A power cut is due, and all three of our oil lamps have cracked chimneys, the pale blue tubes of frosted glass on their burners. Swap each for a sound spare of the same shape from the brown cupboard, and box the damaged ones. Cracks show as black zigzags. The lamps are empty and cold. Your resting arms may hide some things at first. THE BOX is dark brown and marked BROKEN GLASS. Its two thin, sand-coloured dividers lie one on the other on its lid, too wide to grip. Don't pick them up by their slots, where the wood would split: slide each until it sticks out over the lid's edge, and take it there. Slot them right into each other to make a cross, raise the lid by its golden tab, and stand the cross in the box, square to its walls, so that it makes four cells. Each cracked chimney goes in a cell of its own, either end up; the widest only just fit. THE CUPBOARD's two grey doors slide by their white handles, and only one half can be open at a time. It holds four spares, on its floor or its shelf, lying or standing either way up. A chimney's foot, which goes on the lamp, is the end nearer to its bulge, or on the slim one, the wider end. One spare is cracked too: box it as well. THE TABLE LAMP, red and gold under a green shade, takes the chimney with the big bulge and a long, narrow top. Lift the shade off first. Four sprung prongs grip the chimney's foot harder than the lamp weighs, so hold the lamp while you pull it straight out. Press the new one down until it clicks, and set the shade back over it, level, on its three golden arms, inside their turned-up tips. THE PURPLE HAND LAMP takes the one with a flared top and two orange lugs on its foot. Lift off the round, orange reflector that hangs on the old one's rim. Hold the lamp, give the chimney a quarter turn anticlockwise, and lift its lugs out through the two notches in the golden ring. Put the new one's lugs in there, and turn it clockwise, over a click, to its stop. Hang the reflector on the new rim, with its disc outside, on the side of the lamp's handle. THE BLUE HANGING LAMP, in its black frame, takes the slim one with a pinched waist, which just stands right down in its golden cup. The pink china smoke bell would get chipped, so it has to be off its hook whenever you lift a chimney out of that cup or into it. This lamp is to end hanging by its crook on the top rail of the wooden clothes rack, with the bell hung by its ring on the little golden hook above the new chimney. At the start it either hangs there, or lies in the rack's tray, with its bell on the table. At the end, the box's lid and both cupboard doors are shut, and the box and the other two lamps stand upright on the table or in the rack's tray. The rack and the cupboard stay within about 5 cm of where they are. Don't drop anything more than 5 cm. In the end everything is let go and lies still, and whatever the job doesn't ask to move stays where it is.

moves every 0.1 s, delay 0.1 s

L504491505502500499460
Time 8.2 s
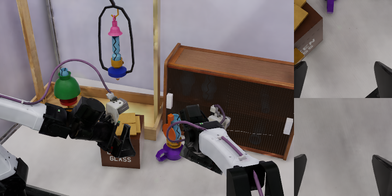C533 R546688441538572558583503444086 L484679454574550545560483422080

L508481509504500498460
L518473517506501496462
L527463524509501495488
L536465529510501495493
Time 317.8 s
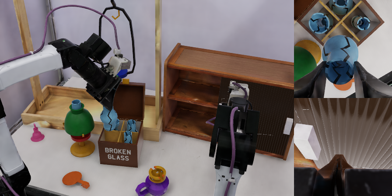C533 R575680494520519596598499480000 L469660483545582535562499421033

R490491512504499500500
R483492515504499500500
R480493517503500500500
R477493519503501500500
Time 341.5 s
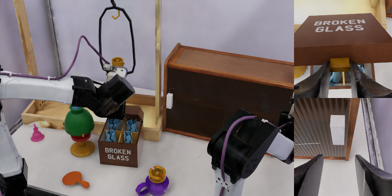C533 R616675467533523591594499466042 L475666481515543589598502482024

L497525483508496495500
L497527484508496495500
L498528486508496495500
L498529488508496496500
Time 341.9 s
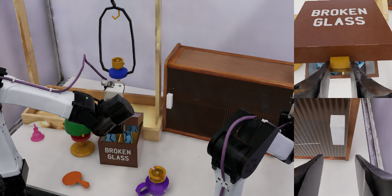C533 R616675467533523591594499466042 L474674475515537591599500483024

L499528491508496497500
L499529492507497498500
L500527494506497499500
L500525496506498499500
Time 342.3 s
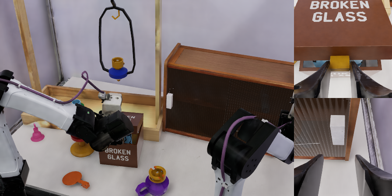C533 R616675467533523591594499466042 L473681472515533593599500484024

L500523498505498499500
L500523498505498498500
L500522499505498499500
L500521500505498499500
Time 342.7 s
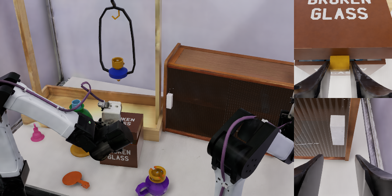C533 R616675467533523591594499466042 L473685471516531594599500484024

L500517501504498499500
L501512501504497499500
L500508502503497499500
L500506502503497499500
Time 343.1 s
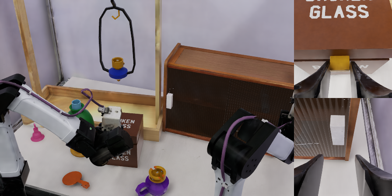C533 R616675467533523591594499466042 L473688471515530594599500484024

L501505502503498499521
L500505502503498499521
L500505502503498500517
L496505501502499502500
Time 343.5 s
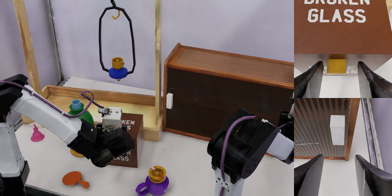C533 R616675467533523591594499466042 L474688471515528595599496485044

L495504500501499503500
L496503500
L497501500
L497499493
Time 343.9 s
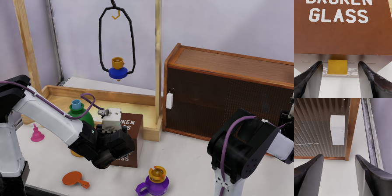C533 R616675467533523591594499466042 L474689471514527595599497487045

L496496487
L496494484
L499492489
L499491492
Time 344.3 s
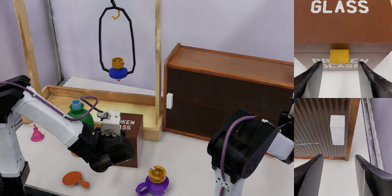C533 R616675467533523591594499466042 L473688467515527595599499485045

L498492494
L499492492
L500491491
L499491492
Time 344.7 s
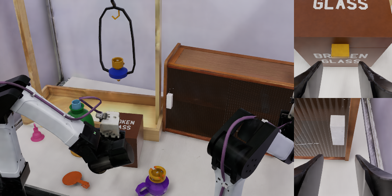C533 R616675467533523591594499466042 L472687465514527595599499485045

L499491492
L499492495
L499494498
L500494500
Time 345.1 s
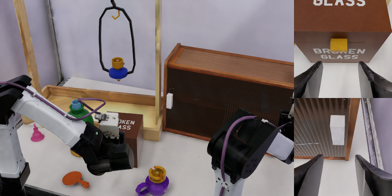C533 R616675467533523591594499466042 L472687463514527595599498486045

L501494500
L502494500
L502494500
L503495500
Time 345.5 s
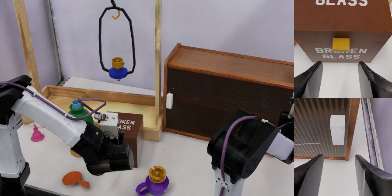C533 R616675467533523591594499466042 L472686463514527595599498486045

L501497500
hold
hold
hold
